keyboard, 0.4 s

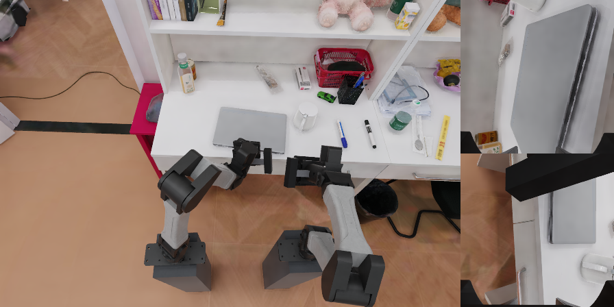R 274 844 439, -31 75 59, 10 -59 80, 46. L 40 890 567, 28 46 84, 11 86 -50, 46. Camera 959, 0 86 51, 100 0 0

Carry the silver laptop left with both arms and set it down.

R> d1 f7 s4 i1 q4 l2 L> d12 f7 s7 i4 j6
